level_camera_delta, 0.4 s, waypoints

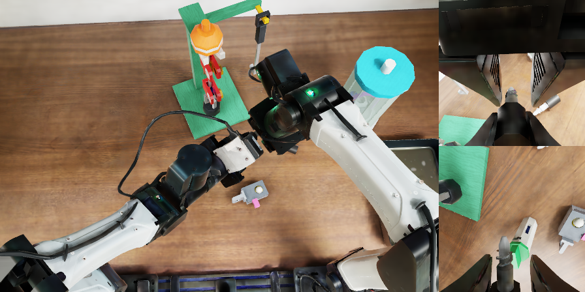R 79 700 302, -24 95 20, 58 30 -75, 30. L 48 692 280, 68 32 66, 59 31 -75, 22. Camera 890, -1 93 36, 100 1 0

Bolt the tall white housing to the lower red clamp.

R500500500 L501501498499502500478
